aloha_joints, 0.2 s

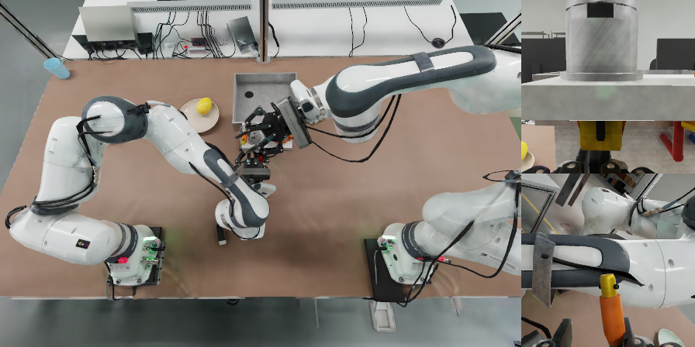R joints -38 37 105 -132 53 164 -141, 240 70 397, -28 88 -38, 64 47 61, 42. L joints -17 61 -64 -133 139 51 -140, 347 55 188, 100 2 2, 2 -100 0, 9. Camera -54 20 937, 35 1 -94, -1 -100 -1
[-0.302, 1.068, -1.118, -2.330, 2.422, 0.883, -2.435, 0.10, -0.655, 0.646, 1.834, -2.309, 0.921, 2.869, -2.459, 0.50]

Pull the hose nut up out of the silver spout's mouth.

[-0.302, 1.068, -1.118, -2.330, 2.422, 0.883, -2.435, 0.00, -0.635, 0.673, 1.836, -2.278, 0.925, 2.866, -2.473, 0.50]
